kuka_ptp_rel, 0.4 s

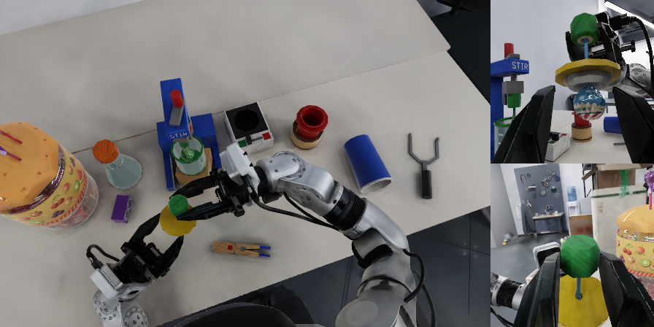R joints -44 -41 25 -8 64 14 53, 247 21 218, -4 98 20, 99 6 -11, 25. L joints -8 20 -11 3 -47 -34 -64, 237 57 160, 31 -75 58, -90 -43 -6, 43. Camera 90 -20 680, 37 -14 -92, -35 -94 0

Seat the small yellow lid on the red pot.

R: PTP_REL {A1 10.04, A2 -11.83, A3 -9.71, A4 -0.31, A5 3.17, A6 -1.02, A7 -3.52}
R: GRIP(12.6)
L: PTP_REL {A1 2.23, A2 2.17, A3 1.89, A4 -0.48, A5 -3.64, A6 -0.02, A7 -3.28}
L: GRIP(42.7)
